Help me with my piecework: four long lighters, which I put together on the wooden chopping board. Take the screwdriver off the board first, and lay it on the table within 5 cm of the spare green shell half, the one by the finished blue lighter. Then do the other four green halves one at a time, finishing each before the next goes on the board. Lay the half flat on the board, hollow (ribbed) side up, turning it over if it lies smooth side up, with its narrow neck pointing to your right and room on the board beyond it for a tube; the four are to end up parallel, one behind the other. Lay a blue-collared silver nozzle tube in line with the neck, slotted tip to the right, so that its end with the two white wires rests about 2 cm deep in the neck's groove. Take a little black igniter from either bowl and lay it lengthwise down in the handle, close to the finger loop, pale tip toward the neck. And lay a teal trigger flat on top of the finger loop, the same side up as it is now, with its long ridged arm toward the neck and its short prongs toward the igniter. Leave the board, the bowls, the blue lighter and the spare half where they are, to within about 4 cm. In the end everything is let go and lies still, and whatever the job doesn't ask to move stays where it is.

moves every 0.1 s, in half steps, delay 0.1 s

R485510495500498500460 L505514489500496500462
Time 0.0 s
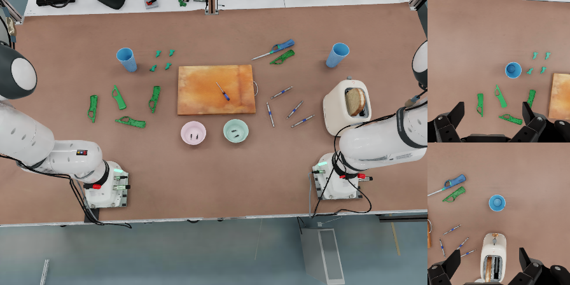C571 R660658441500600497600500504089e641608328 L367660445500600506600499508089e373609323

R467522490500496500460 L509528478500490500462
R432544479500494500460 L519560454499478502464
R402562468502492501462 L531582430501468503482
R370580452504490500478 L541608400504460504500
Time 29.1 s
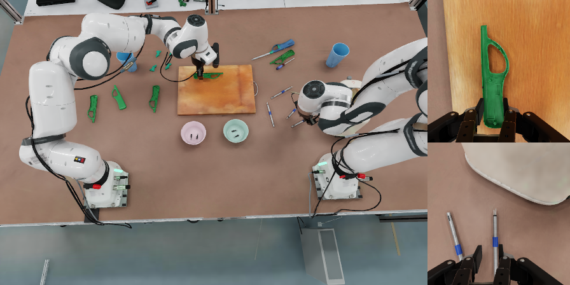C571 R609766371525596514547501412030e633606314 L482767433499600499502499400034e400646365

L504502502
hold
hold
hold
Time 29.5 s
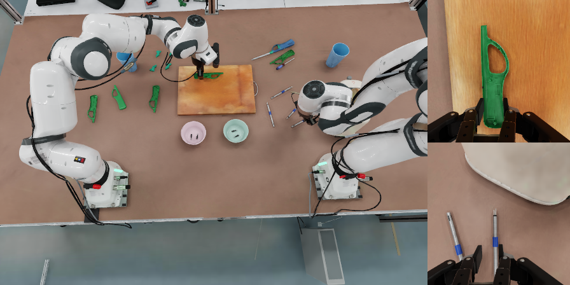C571 R609766371525596514547501412030e633606314 L483768433500600500502500400034e400646366

hold
hold
R509506504 L499498497500500500518
R521512508 L499498497500500500518
R526520511 L499498497500500500518
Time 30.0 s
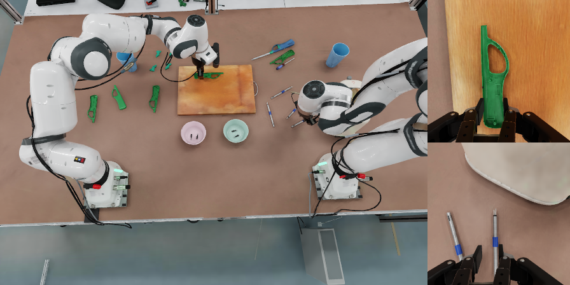C571 R609766371525596514547501412030e633606314 L483768433500600500502500400037e400646366

R529526513 L499498497500500500511
R524532510497500501500 L499478497
R515536505 L498460499
R506540501495502502500 L494432481499510502500
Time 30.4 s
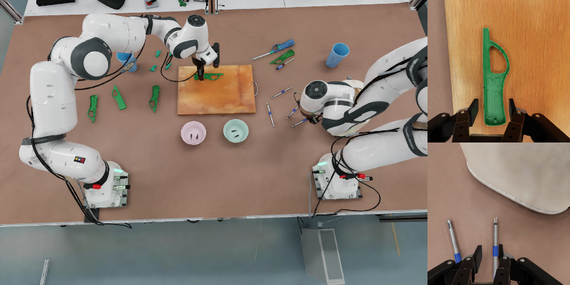C571 R613766372527595516548501413030e634606315 L483767433501600500501500400052e400646365

R503542499496504503500 L484408461499520502500
R499538502496504504500 L470408409498546504500
R496534504496504504500 L455416363497568505500
R496530507496502504500 L437442318498588508471
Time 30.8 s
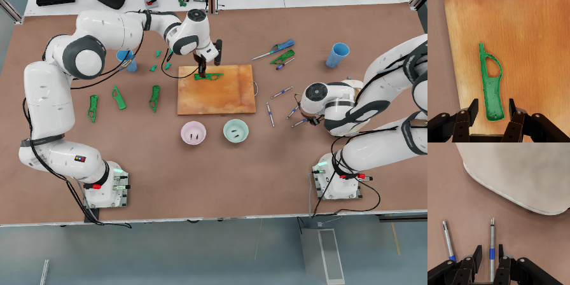C571 R614768372527595516548501412030e633606317 L487757429503600501487501401052e398641363

R496528507496502504500 L428462296501600507471
R496526507496502504500 L423482289502606505472
R497526505496502504500 L420492290504608506490
R501526503 L417500295504608504500
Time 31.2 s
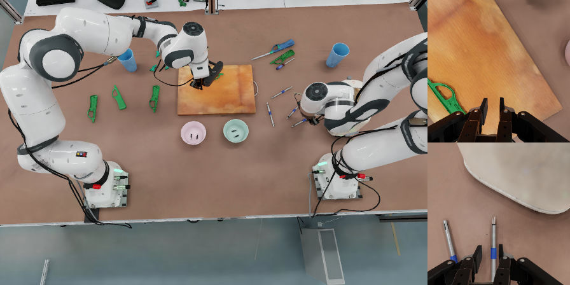C571 R613769373526595517548502412030e632606319 L484751402503600498439500420023e390627353

R503526495494500499500 L418500302506606505500
R503522490494500499500 L422506317506600505500
R502516487 L423512333506592505500
R500508491 L429526361508580506500e507446385
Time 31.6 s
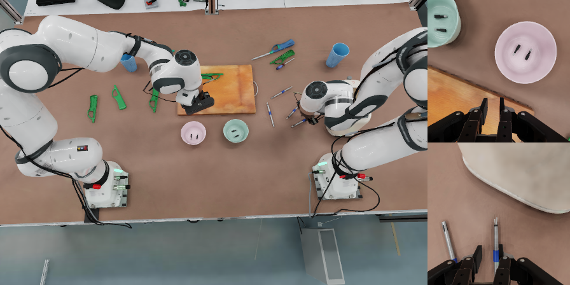C571 R613771373525596515547501412030e631607324 L479751371503600497406502466023e385617341

R502500496 L433538384508568506500e514460406
R501494498 L443552418508550506500
R502492501 L455558444506536505500
R502492501 L468552475505522503500
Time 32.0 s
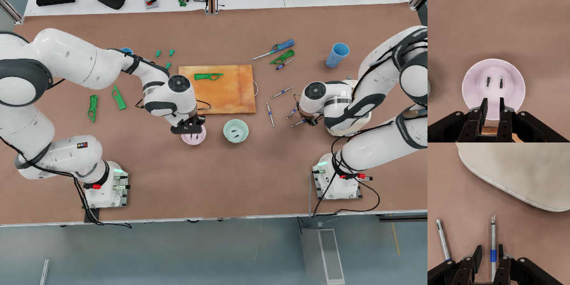C571 R613773372525596513547500412030e630608326 L473756352501600498400501502023e386613332

R502492501 L479546492504512502500
R502492501 L487530500
R502492501 L492520498
R502492501 L496514496
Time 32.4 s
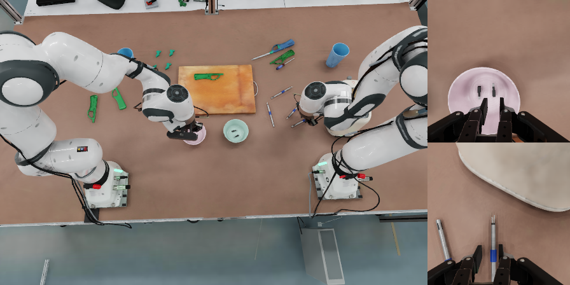C571 R613773372525596513547500412030e630608326 L470762350500600501401500511023e388613333

R502492501 L496510496
R502492501 L496510496
R503494499 L496508496498494499500
R503496495 L496508496
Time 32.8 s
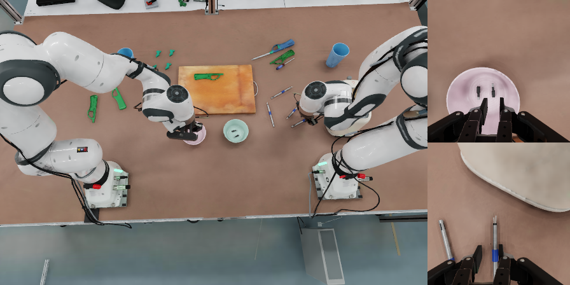C571 R613772373525596514547501412030e631607325 L470762351500600500401500511023e388614333

R504498493 L496506494
R503500495 L497504496
hold
hold
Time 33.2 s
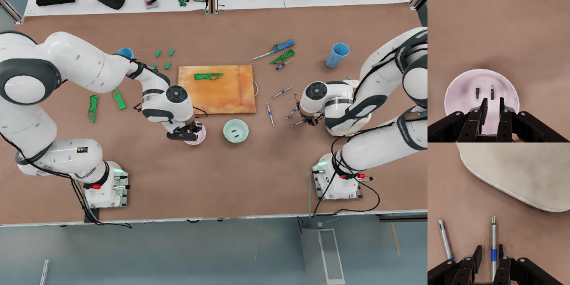C571 R613772372525596514547501412030e631607324 L470763350500600500400500509023e388614334

hold
hold
R502500501499500497488
R502500501499500497488
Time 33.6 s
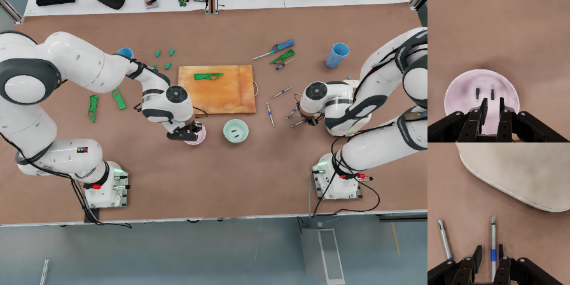C571 R613772372525596514547501412029e631607324 L470763350500600499400500509023e388614334

R499500502498500499471
R497500501500500500482
R497500501500500500483
R497498501500502500491
